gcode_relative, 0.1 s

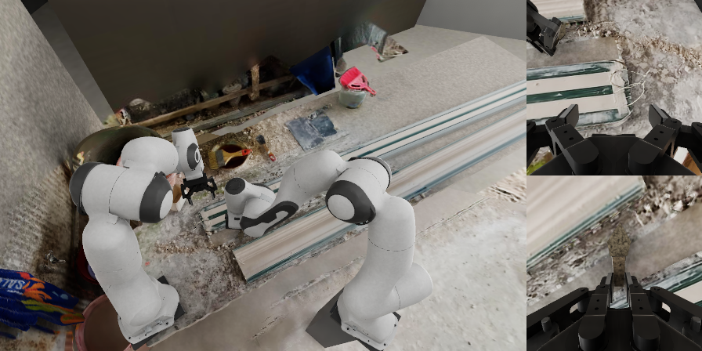R 321 81 44, 2 0 -100, 2 100 0, 14. L 397 249 108, -42 -14 -90, -33 94 0, 85. Camera -185 -21 1215, 54 1 -84, 2 -100 0

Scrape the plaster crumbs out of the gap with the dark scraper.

T1 G91 G1 X-1.3 Y1.3 Z-2.4 A0.0 B0.0 C0.0 S0.5
